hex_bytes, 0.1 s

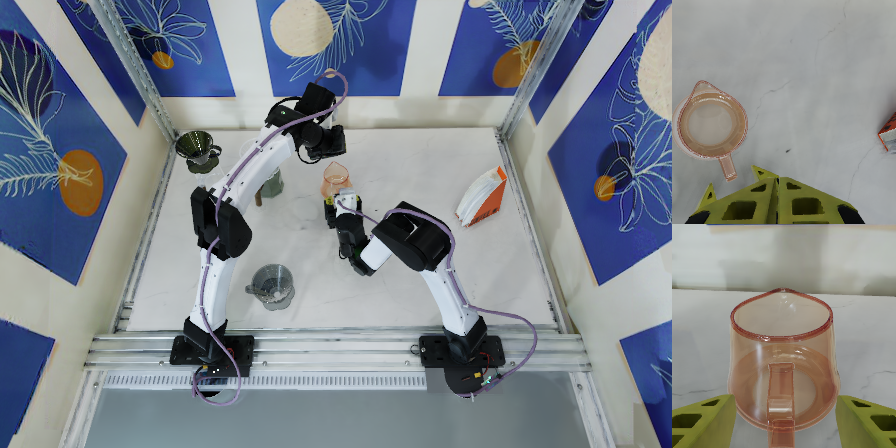R -1 880 629, -14 14 98, 99 1 14, 50. L -3 717 667, 44 79 43, 90 -42 -13, 0. Camera 950, -1 85 52, 100 2 0

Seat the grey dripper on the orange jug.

80080080080080080076C8008008008007F97F3FFF
